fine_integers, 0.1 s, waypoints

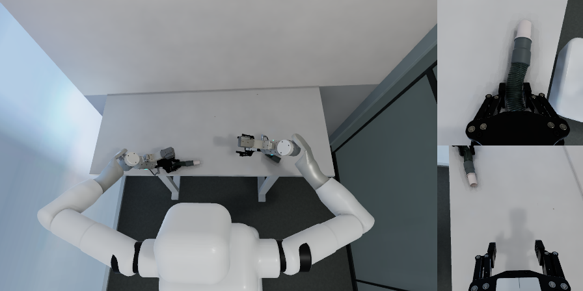R 450 -122 155, 35 67 -66, 93 -13 36, 57. L 410 176 21, 19 -69 -70, -96 -27 0, 24. Camera 15 -36 1194, 39 1 -92, -1 -100 -1
45038,-12169,15530,-18635,-18921,-11539,5736,40977,17565,2086,20188,-15307,8404,2444

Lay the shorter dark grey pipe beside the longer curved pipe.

45110,-11454,16173,-18383,-19148,-11660,5844,40927,17650,2070,20223,-15309,8367,1002
